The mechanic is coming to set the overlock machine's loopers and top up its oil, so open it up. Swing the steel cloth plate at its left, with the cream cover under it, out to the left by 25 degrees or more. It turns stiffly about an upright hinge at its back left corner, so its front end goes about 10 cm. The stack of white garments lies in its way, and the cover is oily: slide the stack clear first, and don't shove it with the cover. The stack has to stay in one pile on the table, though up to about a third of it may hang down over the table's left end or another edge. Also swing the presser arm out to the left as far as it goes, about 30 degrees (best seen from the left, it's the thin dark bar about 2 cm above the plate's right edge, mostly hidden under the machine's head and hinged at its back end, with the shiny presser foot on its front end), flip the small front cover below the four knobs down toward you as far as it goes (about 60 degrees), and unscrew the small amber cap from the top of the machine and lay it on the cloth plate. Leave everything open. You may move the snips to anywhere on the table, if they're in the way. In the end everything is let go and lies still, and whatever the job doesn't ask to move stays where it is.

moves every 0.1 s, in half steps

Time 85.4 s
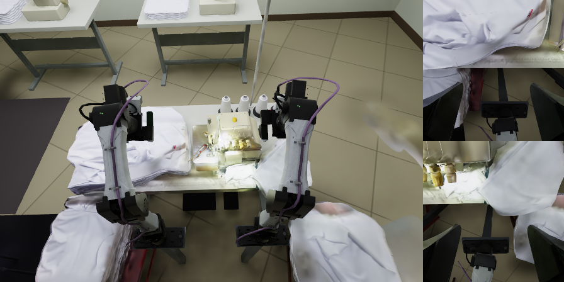C556 R554673369499589545600501500087 L427671370500587548600500501087

R495498516510492500500
R490496532522486503500
R478510539540468506486
R466516538560454511486
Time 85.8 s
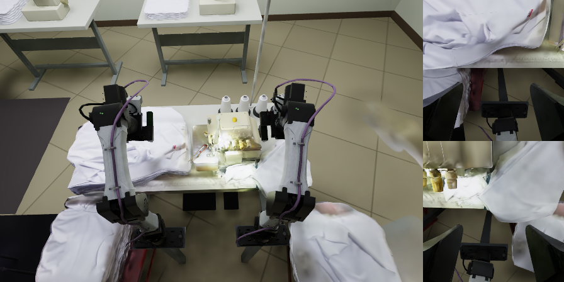C556 R553678371495587550600502506078 L427671370500587548600500501087

R455526528575438514474
R447526529589428514482
R443534529595422515472
R443538529599420515482
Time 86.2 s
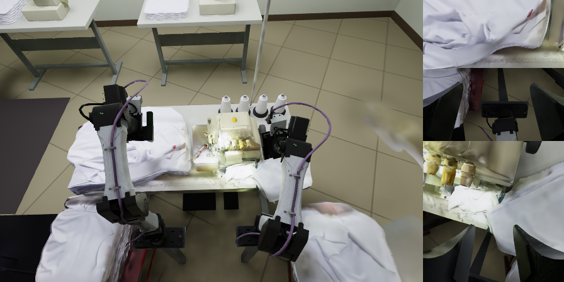C556 R547693369471567569594507533044 L427671370500587548600500501087

R446536533597424515473
R450532536596428513483
R456528544587434514478
R462528548581440516487
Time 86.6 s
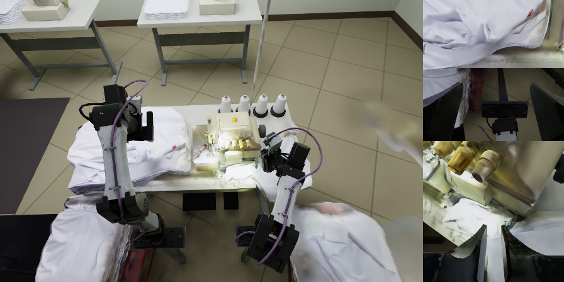C556 R543708371449542575583504555018 L427671370500587548600500501087

R468526551569450515488
R472528547557458515495
R474514545543472514492
R476496545535482512500
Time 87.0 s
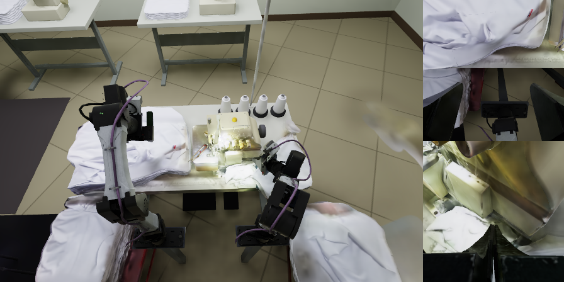C556 R539723378433520571573502568000 L427671370500587548600500501087

R472488539528486509500
R469490531520488509500
R471492515512488507500
R478498505506490506500
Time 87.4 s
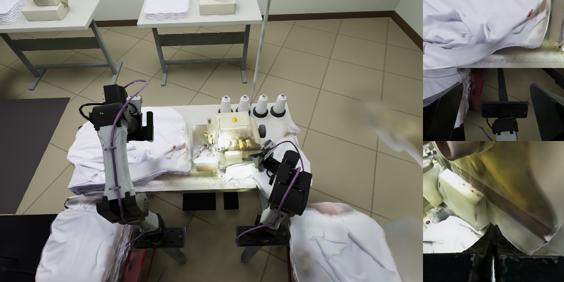C556 R536725383430513570571501571000 L427671370500587548600500501087

R484494499504492504500
R486496495502492504500
R486496493502492502500
R484496491500492502500
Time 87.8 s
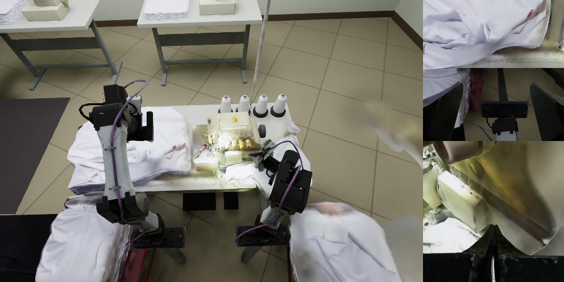C556 R536725383430512570571500571000 L427671370500587548600500501087

R484498491500492502500
R484498491500492502500
R488498491500494502500
R490498494
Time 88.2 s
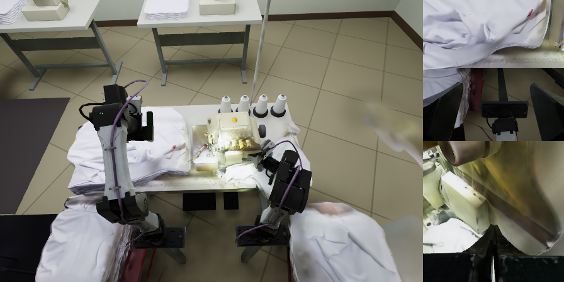C556 R535725383429512569569501572000 L427671370500587548600500501087

R494498496
R496498498
hold
hold
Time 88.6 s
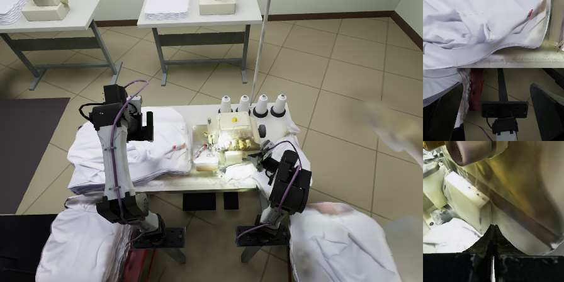C556 R534725383428511568569501573000 L427671370500587548600500501087

R500496504
R500496506
R493496516
R489496525
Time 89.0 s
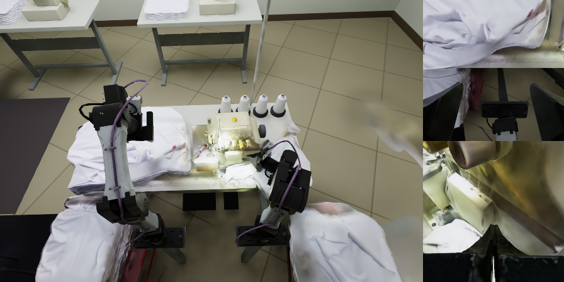C556 R533725382426511567567502574000 L427671370500587548600500501087

R484496533504502498500
R486498541504504498500
R490494544506506496500
R486490539506504496500
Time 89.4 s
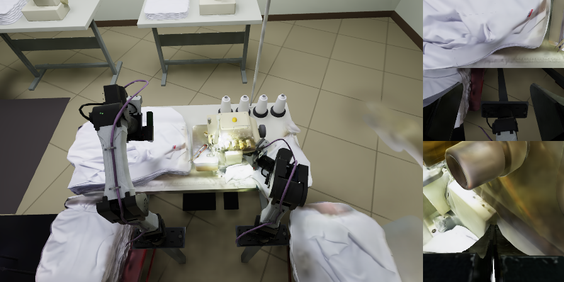C556 R529725385426511566567502574000 L427671370500587548600500501087

R479488525506498498500
R471490513504490500500
R468494498502484502500
R463494488500482504500
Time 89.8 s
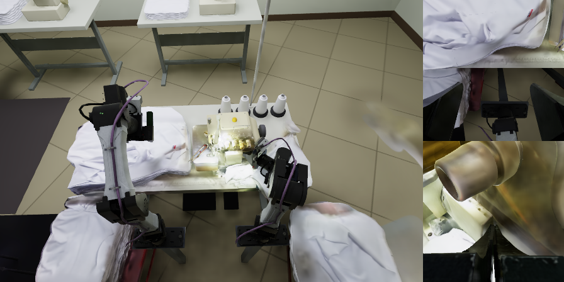C556 R529725386427512567568502573000 L427671370500587548600500501087

R461498474496480506500
R460504460494480508500
R461510444488480507500
R459518428482480507500
R460528416472482503500
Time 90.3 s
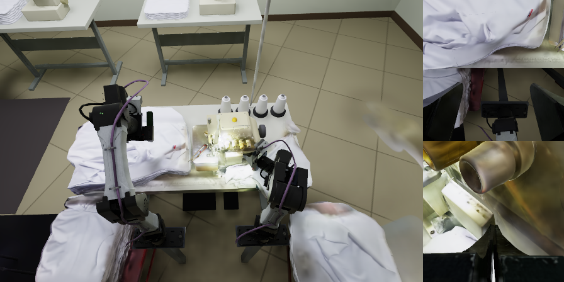C556 R529725383429513569569500572000 L427671370500587548600500501087

R460536406464482500500
R463542402458484496500
R463550398454486496500
R465556404454488494500
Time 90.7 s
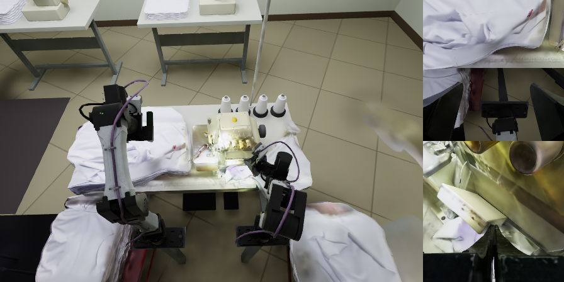C556 R530726376432525569572499570000 L427671370500587548600500501087

R466558410456490492500
R468556424460490492500
R469552434466492492500
R467544444470490499500
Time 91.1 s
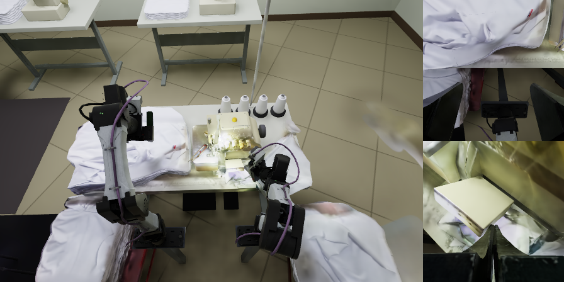C556 R530729371438537569574498568000 L427671370500587548600500501087

R466532452476488503500
R466526458480486507500
R464520462484484509500
R464516464485484511500
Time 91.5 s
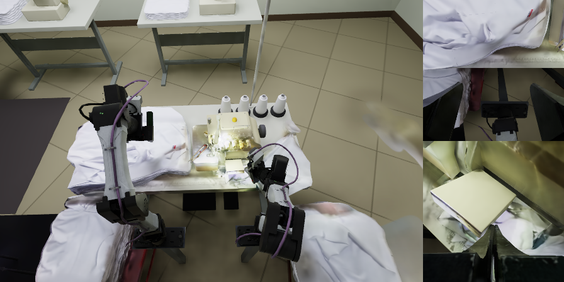C556 R530731369439541568574498567000 L427671370500587548600500501087

R464514464485484511500
R464514464485484511500
R466514464485484511500
R464514464485484511500
R464514464485484511500
R466514464485484511500
R468514464485484511500
R479512469484486509500
R489512471484488507500
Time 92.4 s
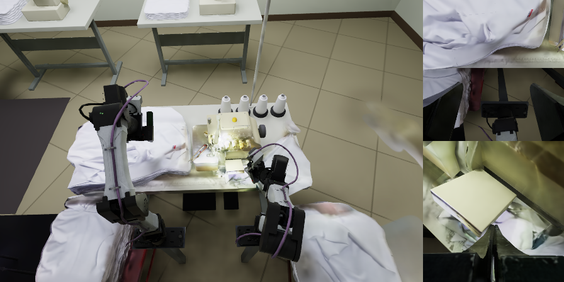C556 R530731369439541568573498568000 L427671370500587548600500501087

R501504470478492505500
R514496469474496501500
R509470470472498493500
R505448470473502487500
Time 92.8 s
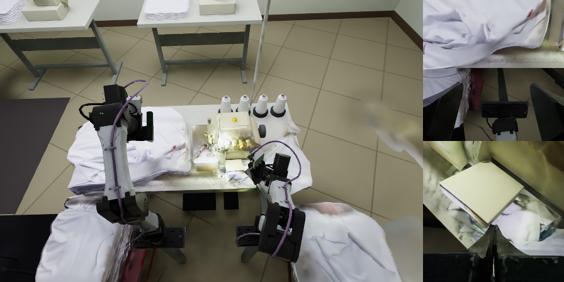C556 R531729366438548562572505569000 L427671370500587548600500501087

R477438483483508483500
R450448492487514481500
R422470496490528490500
R419478512496546496500
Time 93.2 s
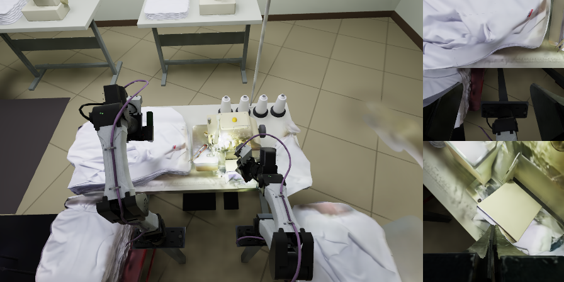C556 R517721363438553558569501572000 L427671370500587548600500501087

R414480530506560504500
R416484544516570511500
R409496552521574519500
R403498557529574527500
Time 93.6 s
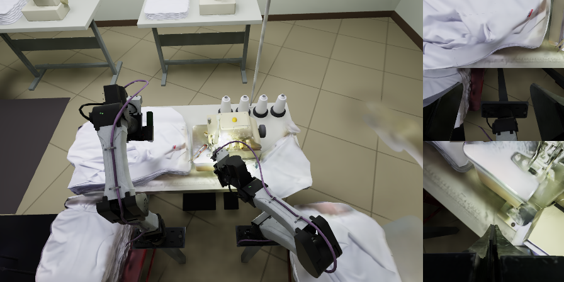C556 R495723360445552565577502564000 L427671370500587548600500501087

R403512557531568529500
R403506557537560532500
R417490564544548534500
R429478569548536536500
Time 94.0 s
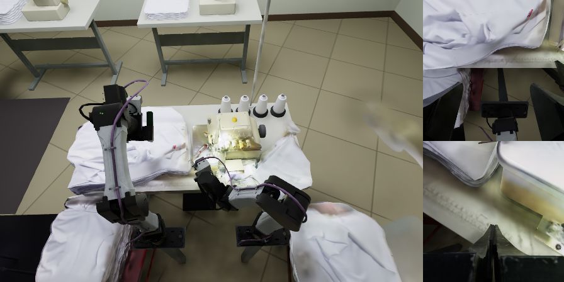C556 R478737361454547576585499552000 L427671370500587548600500501087

R449478570545528532500
R461484562539522526500
R478488547529518517500
R488490533520514507500
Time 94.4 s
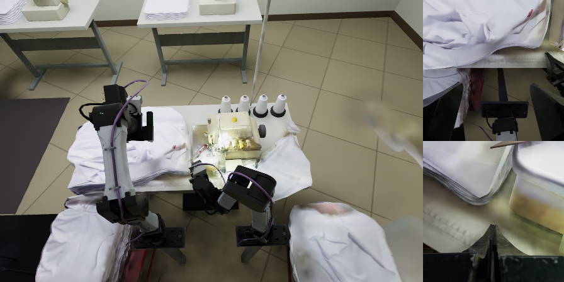C556 R472742365455535582588500547000 L427671370500587548600500501087

R495480528516512505500
R499480526514512503500
R501480524512512501500
R501482524512512501500
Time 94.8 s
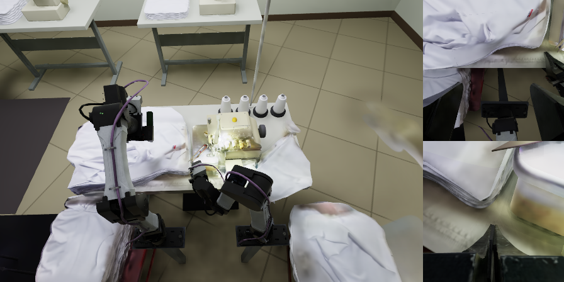C556 R472742366455533583588501547000 L427671370500587548600500501087

R501482524512510501500
R501482524512510501500
R503484520510510500500
R503486514506508500500
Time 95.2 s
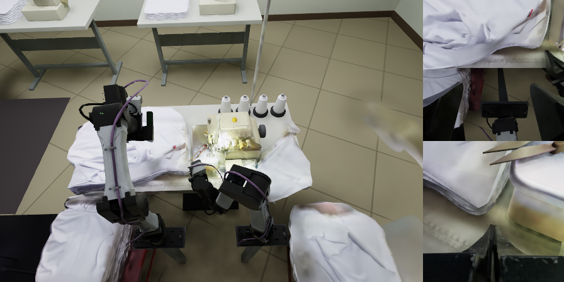C556 R471740368458530586590499544000 L427671370500587548600500501087

R504492508504506500500
R502498504
hold
hold
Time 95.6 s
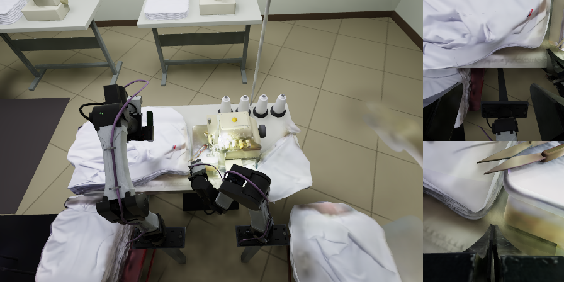C556 R472739369460528587591499542000 L427671370500587548600500501087

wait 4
R496500502
R492498504502498502500
R483500513
R479502521504498502500
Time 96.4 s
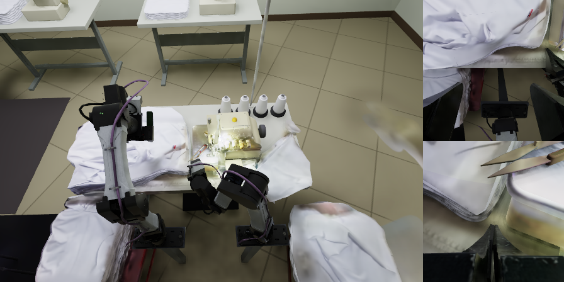C556 R470740370460528587591499542000 L427671370500587548600500501087

R473502529506498502500
R470502533508498504500
R467500524506496504500
R463496520504494506500
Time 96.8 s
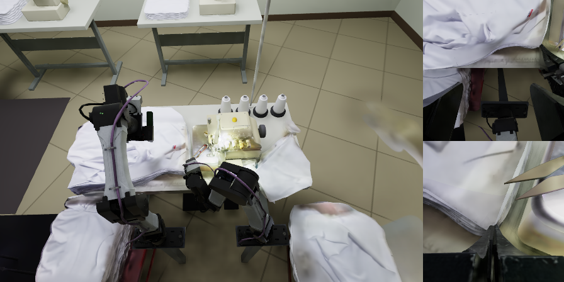C556 R465742373459526588590497543000 L427671370500587548600500501087

R436486501501484512500
R404474487501476520500
R383466482501468524500
R359458471499458530500
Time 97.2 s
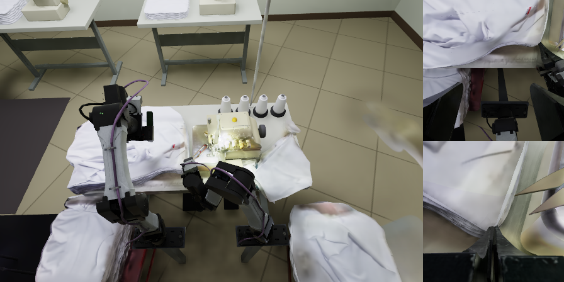C556 R463742376463524590592495539000 L427671370500587548600500501087

R342456460496452532500
R326452454496446534500
R324450460496438534500
R329446466498432534500
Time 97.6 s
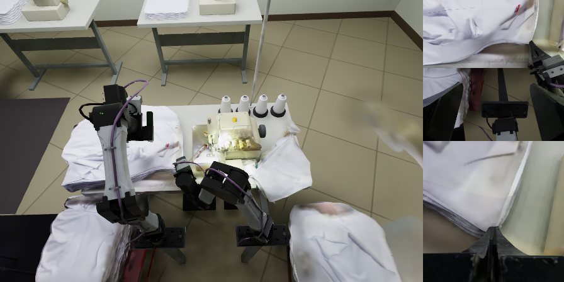C556 R455742377461524589591495542000 L427671370500587548600500501087

R339446468498424532500
R349446469499418530500
R500500500500500500500
R500500500500500500500
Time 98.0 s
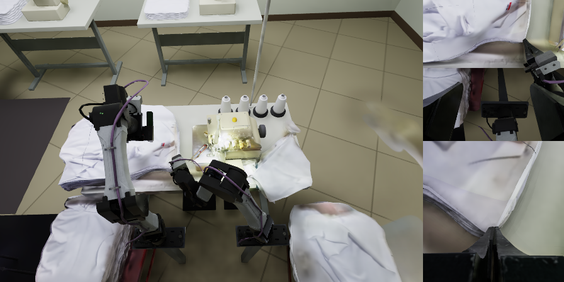C556 R450742378454524586587495548000 L427671370500587548600500501087

R508500490
R506500490
R506502490
R506502490
R496496490498496506500
R489488487496494510500
R463468484497486522500
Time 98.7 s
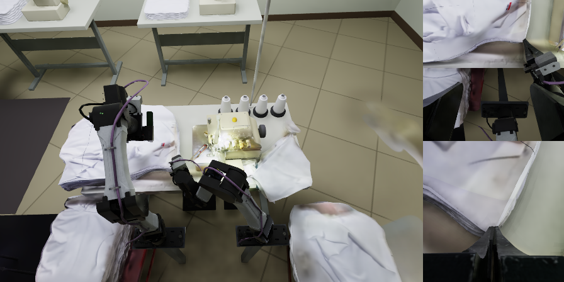C556 R450742378455524586588495548000 L427671370500587548600500501087

R437446483496478532500
R421440480498468534500
R403434475498458536500
R389432471500442534500
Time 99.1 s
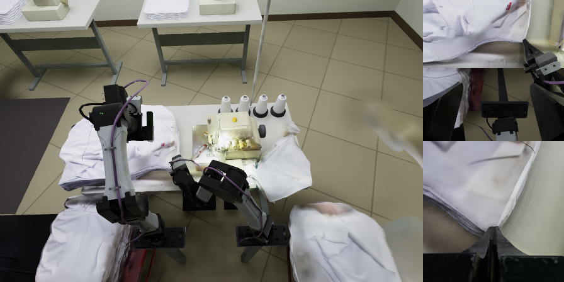C556 R450742378454524586588496548000 L427671370500587548600500501087

R375432466502430534500
R373434470502426532500
R377434470505426530500
R389434469505436530500
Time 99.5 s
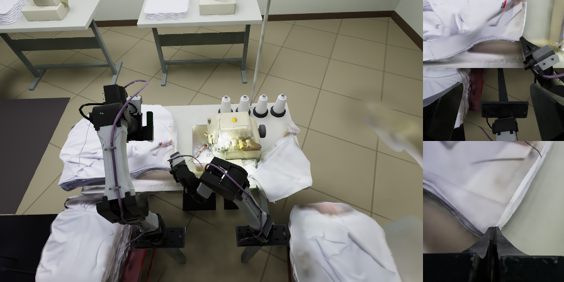C556 R447742380444525579581497559000 L427671370500587548600500501087

R401432467505446530500
R412434466505456530500
R421434470505462530500
R435440475505470526500
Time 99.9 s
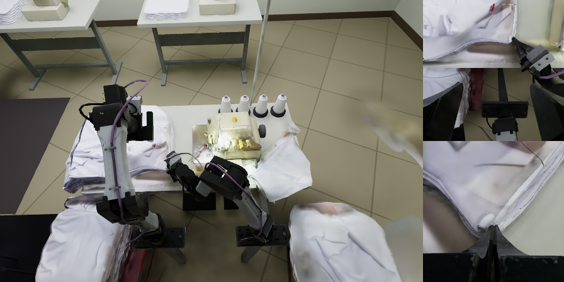C556 R439739378433521571573501569000 L427671370500587548600500501087

R449448480505476524500
R469468482501484516500
R481484485498488510500
R488490489498492506500
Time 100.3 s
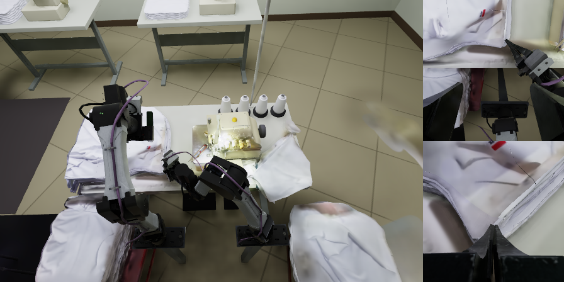C556 R435734377426515566567505574000 L427671370500587548600500501087

R492494494498494504500
R496494498
R500496500
hold
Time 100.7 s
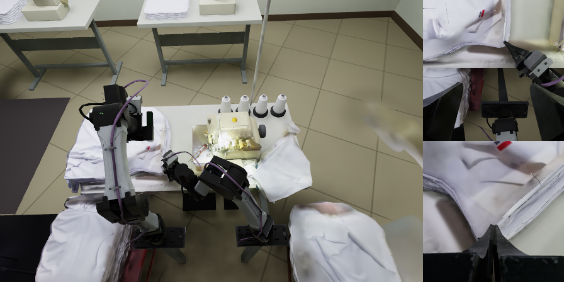C556 R434734376425515564565507575000 L427671370500587548600500501087

R502496504
R502496504
R502498504
R502498502
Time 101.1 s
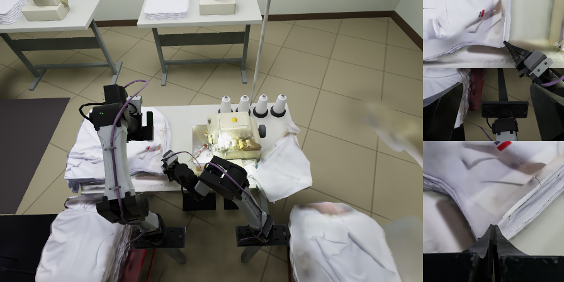C556 R434734376424515564565507576000 L427671370500587548600500501087

R502498502
R502498502
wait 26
R506504498500502496500
R510508496498502492500
R529512487497504484500
R545520476493504474500
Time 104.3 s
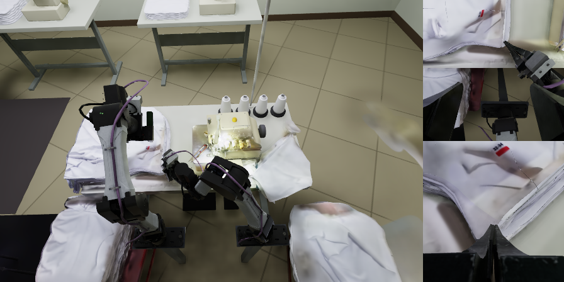C556 R435731376425514565566506575000 L427671370500587548600500501087

R580532458488508465500
R603542445480512459500
R631544432474516455500
R650540427470520455500
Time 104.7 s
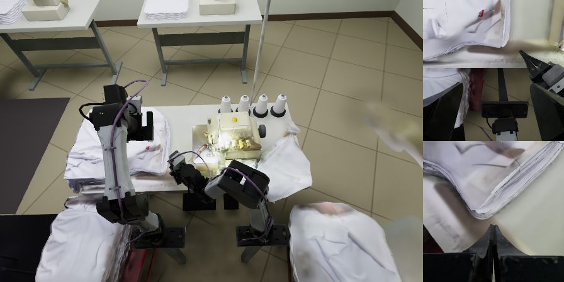C556 R449728368431526567570502571000 L427671370500587548600500501087

R661536436470518459500
R667536446468516460500
R670538462468514464500
R673540474468512466500
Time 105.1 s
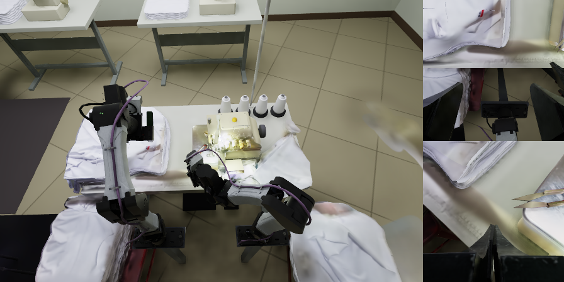C556 R471719363439535572577501564000 L427671370500587548600500501087

R663532486473510475500
R649524487477506481500
R624516506494506492500
R603508521508506502500
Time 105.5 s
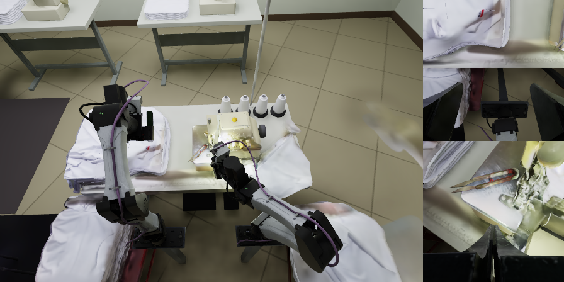C556 R496711368449532580585501553000 L427671370500587548600500501087

R569522531520500507500
R538516540529496513500
R506524536529490513500
R492526532527488513500
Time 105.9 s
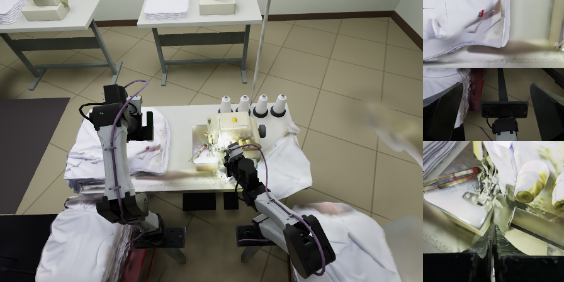C556 R505717374452523585587501549000 L427671370500587548600500501087

R489536516514488507500
R496538504504490502500
R494510500506492502500
R496510496504494500500
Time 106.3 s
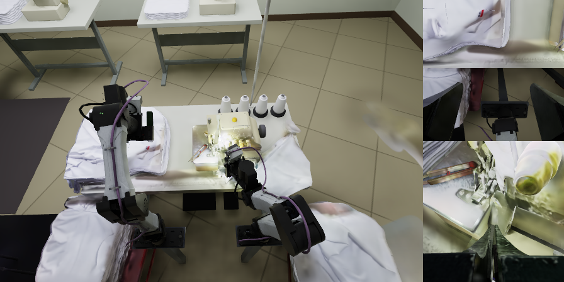C556 R505721377451520585587501550000 L427671370500587548600500501087

R496516490500494498500
R497524488496494498500
R499526488494494496500
R499528488494494496500
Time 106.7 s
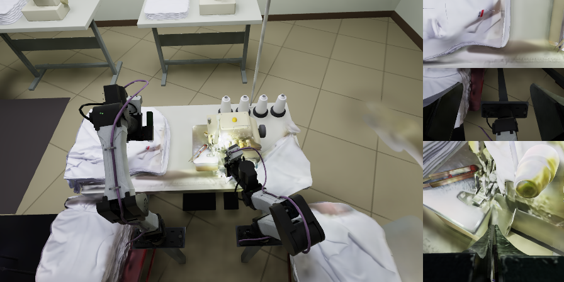C556 R505721377450519585586501551000 L427671370500587548600500501087

R498524490494494498500
R498518494
R500506498
hold
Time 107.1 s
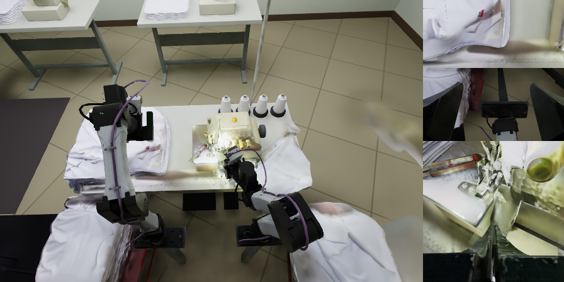C556 R504723375448521583585502553000 L427671370500587548600500501087

hold
hold
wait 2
R500496504502502500500
R498492508
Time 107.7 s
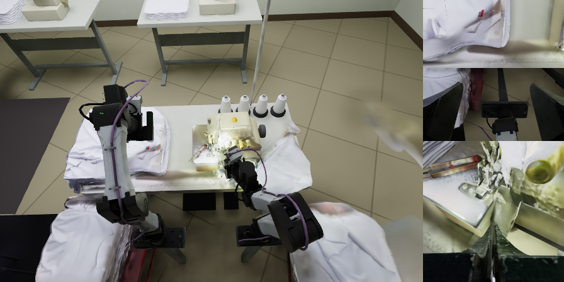C556 R504723376448520583585502553000 L427671370500587548600500501087

R495492516504502502500
R491492526506504502500
R481490529506502502500
R473480531508500504500
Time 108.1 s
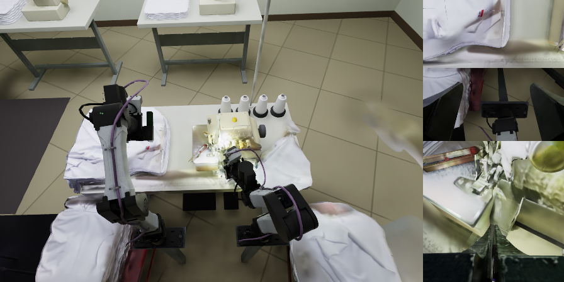C556 R504727377448523582585502553000 L427671370500587548600500501087

R455464524510494506500
R441458513510488508500
R432454501510482510500
R424450490509474514500
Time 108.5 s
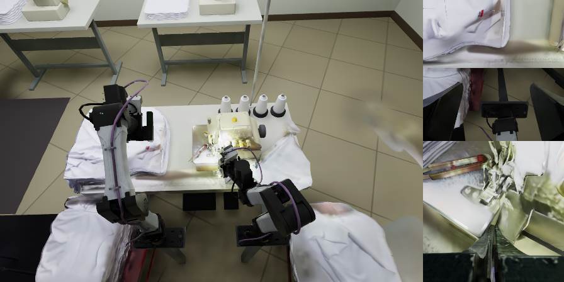C556 R501726378447522582584501554000 L427671370500587548600500501087

R407440482511466517500
R389430471511458519500
R381432468511454517500
R381432472511456517500
